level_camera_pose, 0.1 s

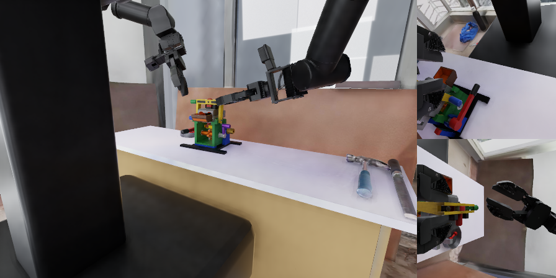R 47 59 774, -83 27 48, 51 3 86, 21. L -101 20 818, 22 76 -61, 29 54 79, 28. Camera 231, 0 25 97, 100 0 0
R512515443417527548551503586021 L475505455522576439529554579028

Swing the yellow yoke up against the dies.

R512515444417527549552503586036 L475505455522576439529554579029
